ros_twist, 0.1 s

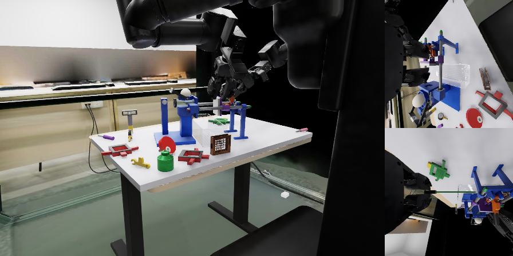R 536 -162 139, 31 77 -56, 20 52 83, 12. L 336 40 173, 47 -19 -86, 37 93 0, 30. Camera -407 690 313, 79 -55 -26, -57 -82 0

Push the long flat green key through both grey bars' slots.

right_twist: {linear: {x: 0.000, y: 0.000, z: 0.000}, angular: {x: 0.00, y: 0.00, z: 0.00}}
right_gripper: {position: 0.000}
left_twist: {linear: {x: 0.011, y: -0.007, z: -0.018}, angular: {x: 0.00, y: 0.00, z: 0.00}}
left_gripper: {position: 0.030}
